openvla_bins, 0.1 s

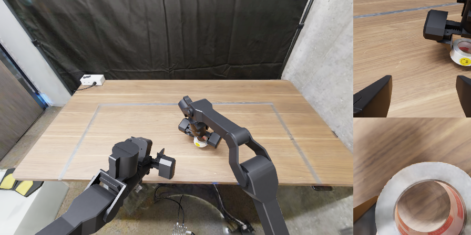R 112 99 734, 23 50 84, 81 39 -45, 61. L -71 108 539, 34 -31 89, 94 21 -28, 48. Camera 641, -2 -69 -72

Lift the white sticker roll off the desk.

122 130 115 120 123 130 149 145 135 138 135 136 134 112
